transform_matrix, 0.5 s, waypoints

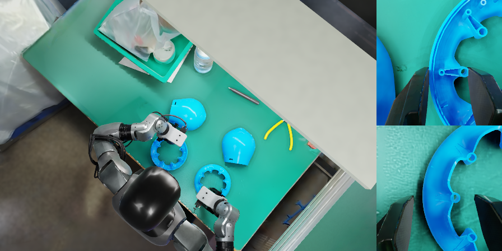R 114 -136 22, -3 47 -88, 100 3 -2, 48. L 210 94 26, 4 -47 -88, -99 -11 2, 29. Camera 153 -15 1171, 11 9 -99, 62 -79 0
right matrix: -0.016 1.000 -0.027 0.114 0.881 0.027 0.473 -0.136 0.474 -0.016 -0.881 0.022; gripper: 0.048
left matrix: 0.100 -0.994 0.036 0.210 -0.875 -0.105 -0.472 0.094 0.473 0.015 -0.881 0.026; gripper: 0.029

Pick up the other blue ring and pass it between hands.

right matrix: -0.004 1.000 -0.013 0.120 0.814 0.011 0.580 -0.146 0.580 -0.008 -0.814 0.061
left matrix: 0.196 -0.981 0.004 0.218 -0.756 -0.154 -0.636 0.088 0.624 0.122 -0.772 0.077; gripper: 0.000
